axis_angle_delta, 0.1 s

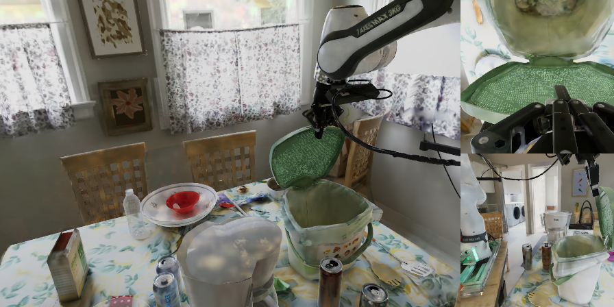R 526 -241 425, 22 -13 -97, 47 88 -1, 0. Camera 169 551 710, 62 -69 -37, -76 -65 -7

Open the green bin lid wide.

position: 1.2 0.1 0.8; rotation: 0.83 -0.43 0.35 1.7
